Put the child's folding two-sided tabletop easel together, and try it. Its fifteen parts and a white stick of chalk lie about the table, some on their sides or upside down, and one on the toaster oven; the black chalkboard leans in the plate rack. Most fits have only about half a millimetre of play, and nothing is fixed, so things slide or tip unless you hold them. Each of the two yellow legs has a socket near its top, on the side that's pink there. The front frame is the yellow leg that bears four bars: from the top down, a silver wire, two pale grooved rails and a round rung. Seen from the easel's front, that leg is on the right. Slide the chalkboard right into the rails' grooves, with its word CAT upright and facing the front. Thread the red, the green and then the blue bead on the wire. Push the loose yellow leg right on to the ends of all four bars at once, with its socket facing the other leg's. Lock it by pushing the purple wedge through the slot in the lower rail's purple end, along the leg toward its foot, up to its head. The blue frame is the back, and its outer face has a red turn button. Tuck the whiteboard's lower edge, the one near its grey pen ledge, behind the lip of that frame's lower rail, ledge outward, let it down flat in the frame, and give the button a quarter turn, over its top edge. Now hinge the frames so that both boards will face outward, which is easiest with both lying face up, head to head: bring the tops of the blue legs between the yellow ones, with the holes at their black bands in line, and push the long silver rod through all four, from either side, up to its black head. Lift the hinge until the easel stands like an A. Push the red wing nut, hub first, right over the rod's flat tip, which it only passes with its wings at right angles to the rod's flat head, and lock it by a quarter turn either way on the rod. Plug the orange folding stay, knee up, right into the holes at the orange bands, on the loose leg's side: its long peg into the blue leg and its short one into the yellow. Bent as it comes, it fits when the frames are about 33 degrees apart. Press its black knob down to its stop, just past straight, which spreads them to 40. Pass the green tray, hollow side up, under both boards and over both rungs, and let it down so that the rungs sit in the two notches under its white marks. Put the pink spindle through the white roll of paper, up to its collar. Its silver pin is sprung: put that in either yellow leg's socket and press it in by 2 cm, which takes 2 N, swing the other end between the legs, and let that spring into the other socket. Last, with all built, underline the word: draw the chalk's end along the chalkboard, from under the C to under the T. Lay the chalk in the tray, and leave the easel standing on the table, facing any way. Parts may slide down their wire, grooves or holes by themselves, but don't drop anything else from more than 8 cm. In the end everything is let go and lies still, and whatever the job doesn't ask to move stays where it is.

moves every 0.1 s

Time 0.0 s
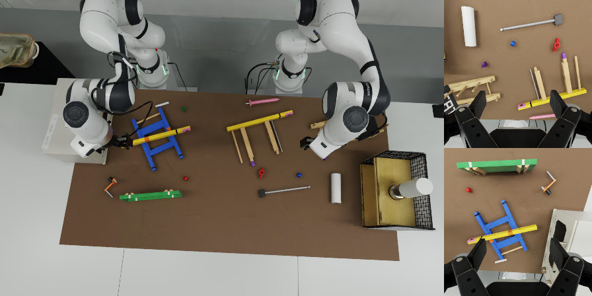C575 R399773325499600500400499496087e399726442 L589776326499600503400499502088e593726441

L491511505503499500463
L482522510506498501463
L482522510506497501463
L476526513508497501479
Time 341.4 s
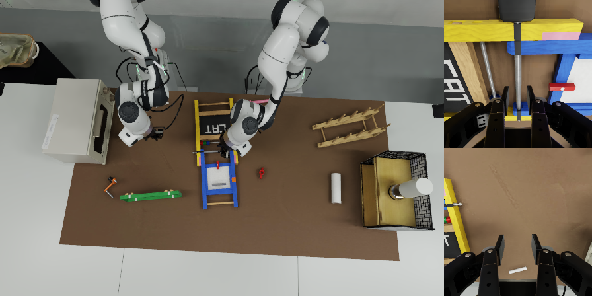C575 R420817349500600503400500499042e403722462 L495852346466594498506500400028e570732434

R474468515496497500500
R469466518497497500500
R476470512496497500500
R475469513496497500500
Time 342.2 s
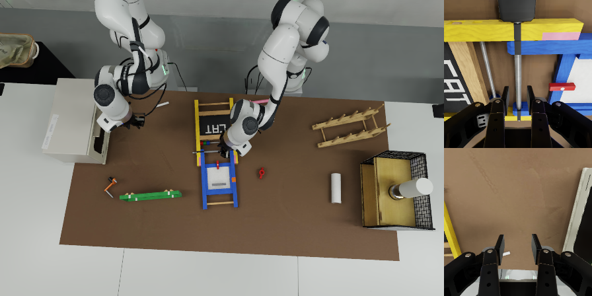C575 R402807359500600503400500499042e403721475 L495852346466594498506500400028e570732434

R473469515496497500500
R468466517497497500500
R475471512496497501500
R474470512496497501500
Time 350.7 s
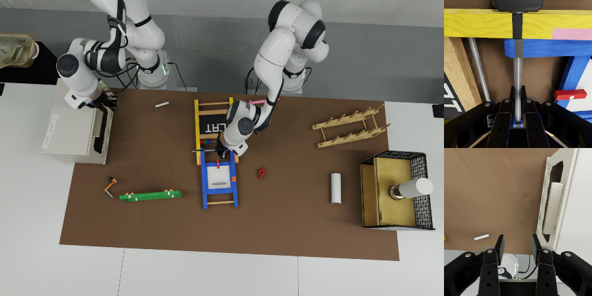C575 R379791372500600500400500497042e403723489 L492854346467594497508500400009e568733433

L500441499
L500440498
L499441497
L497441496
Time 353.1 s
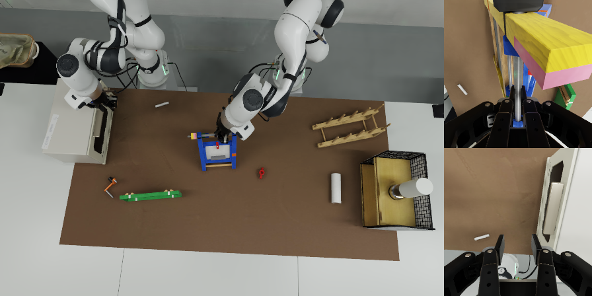C575 R379791372500600500400500497042e403723489 L493796345467594498508500400009e581725447

L496501499
L498501500
hold
L500501502
L500501502
L500501502
L500501502
L500501502
L500501502
L500501502
L500502502
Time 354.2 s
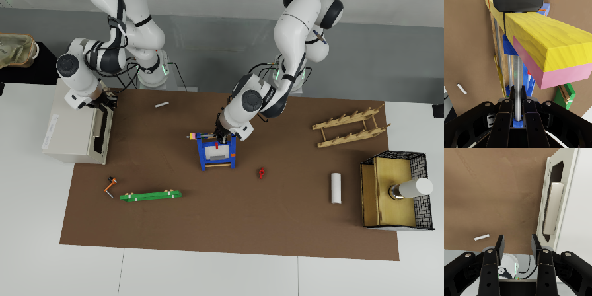C575 R379791372500600500400500497042e403723489 L492795345467594497508500400009e580726447

L500502501500501501516
L500501501500501501516
L500502501500500501516
L501502501500500500507
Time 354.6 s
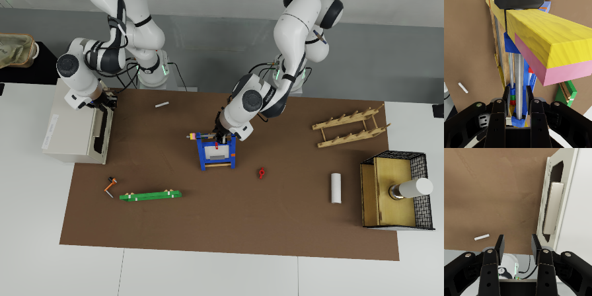C575 R379791372500600500400500497042e403723489 L491795345465594498507500400025e581726447

L502503500
L503503500
L503503500
L503503500
L502503500
L502502500
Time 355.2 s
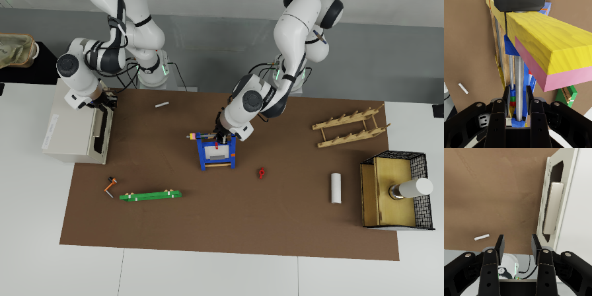C575 R379791372500600500400500497042e403723489 L492796345466594498507501400025e581726447

hold
hold
hold
L505488500
L509476500
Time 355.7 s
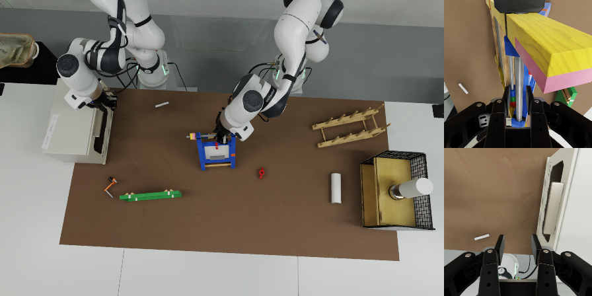C575 R379791372500600500400500497042e403723489 L492795345465594498507500400025e581725447

L513466501
L516460502
L517458502
L517458501
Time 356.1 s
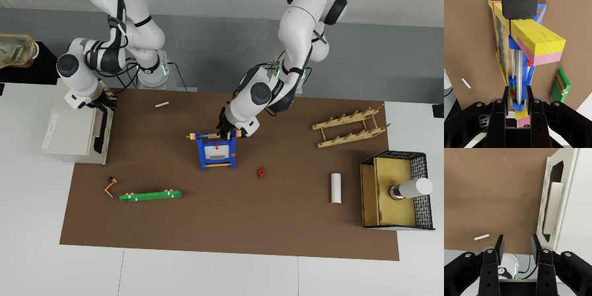C575 R379791372500600500400500497042e403723489 L495785346464593496507499400025e584724450

L518454495500505496527
L520450488498510494527
L522448481496516492527
L523449475495520491513
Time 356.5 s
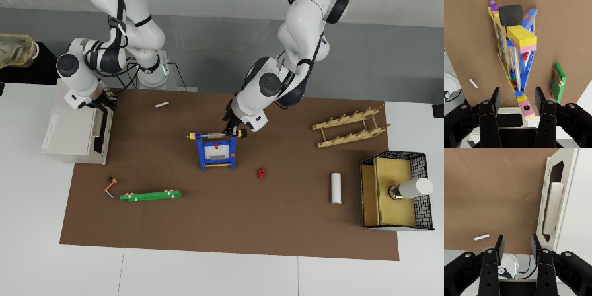C575 R379791372500600500400500497042e403723489 L501770345465594497499496400051e585724451

L522458473494523490500
L522466473494525490500
L522478478494525490500
L524486482494525490500
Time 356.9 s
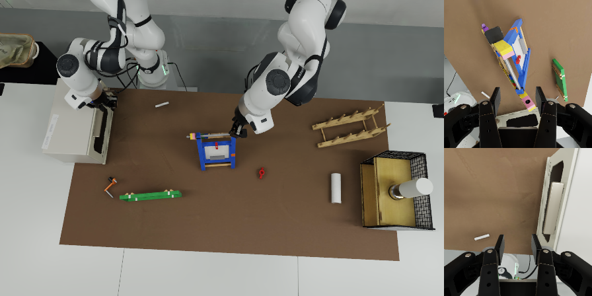C575 R379791372500600500400500497042e403723489 L509758341470595497475489404052e582726445

L526496488493525490500
L529502493493525490500
L530510496493525490500
L532515499494525490500
